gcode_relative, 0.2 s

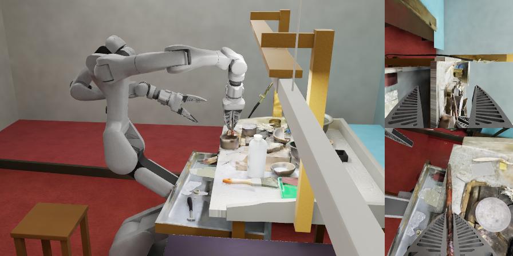R 531 39 288, -6 26 -96, 98 19 -1, 11. L 369 255 294, 94 -2 -34, 34 0 94, 119. Camera 515 -1769 938, -9 94 -34, 100 9 0

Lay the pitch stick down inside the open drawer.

T1 G91 G1 X0.3 Y-0.4 Z2.1 A-0.1 B0.0 C-0.1 S0.0
T2 G91 G1 X0.0 Y0.0 Z0.0 A0.0 B0.0 C0.0 S118.8
